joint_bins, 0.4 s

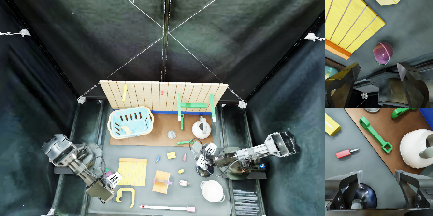R joints 12 -22 58 -39 52 72, 56 -242 78, 46 23 -86, 76 -60 25, 64. L joints -42 2 34 -170 -83 0, -114 286 75, 45 23 -86, -65 74 -15, 63. Camera -216 12 1228, 44 -1 -90, 2 -100 2

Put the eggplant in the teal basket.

128 128 128 128 128 128 255 127 128 129 127 130 127 255
